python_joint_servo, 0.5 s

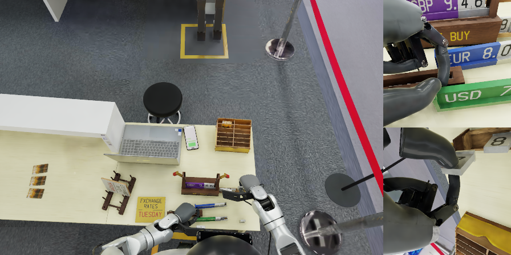R joints -24 -19 31 -79 62 36 12, 428 -193 85, 8 9 -99, 99 -7 7, 6, tips 64 101 103, 63 113 139, 46 91 76, 21 106 83, 1 113 79. L joints -21 10 -68 -62 -39 13 4, 266 25 45, -8 -45 -89, -94 34 -9, 0, tips 58 -117 75, 55 -127 120, 32 -104 59, 13 -114 66, -8 -116 61. Camera 71 36 1385, 47 3 -88, 6 -100 0
right.servo_j([-0.422, -0.324, 0.549, -1.385, 1.090, 0.621, 0.205])
right.gripper.move(0.006)
right.move_thumb(0.064, 0.101, 0.103)
right.move_index(0.063, 0.113, 0.139)
right.move_middle(0.046, 0.091, 0.076)
right.move_ring(0.021, 0.106, 0.083)
right.move_little(0.001, 0.113, 0.079)
left.servo_j([-0.359, 0.167, -1.192, -1.081, -0.679, 0.232, 0.064])
left.gripper.move(0.000)
left.move_thumb(0.058, -0.117, 0.075)
left.move_index(0.055, -0.127, 0.120)
left.move_middle(0.032, -0.104, 0.059)
left.move_ring(0.013, -0.114, 0.066)
left.move_little(-0.008, -0.116, 0.061)

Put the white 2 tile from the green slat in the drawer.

right.servo_j([-0.424, -0.298, 0.567, -1.274, 1.114, 0.525, 0.187])
right.gripper.move(0.000)
